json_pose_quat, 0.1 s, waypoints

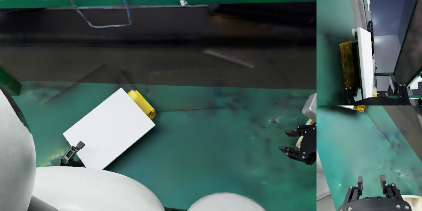R 250 -368 205, 28 65 -71, 92 -40 0, 35. L 232 192 75, 85 -53 -8, 5 -6 100, 63. Camera 20 -201 873, 41 20 -89, 11 -98 -17
{"right": {"position": [0.250, -0.368, 0.205], "rotation": [0.211, -0.772, -0.507, -0.319], "gripper": 0.035}, "left": {"position": [0.232, 0.192, 0.075], "rotation": [0.591, 0.646, 0.348, 0.336], "gripper": 0.063}}

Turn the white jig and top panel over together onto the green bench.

{"right": {"position": [0.250, -0.369, 0.206], "rotation": [0.212, -0.773, -0.507, -0.318], "gripper": 0.036}, "left": {"position": [0.233, 0.194, 0.073], "rotation": [0.588, 0.648, 0.349, 0.336], "gripper": 0.064}}
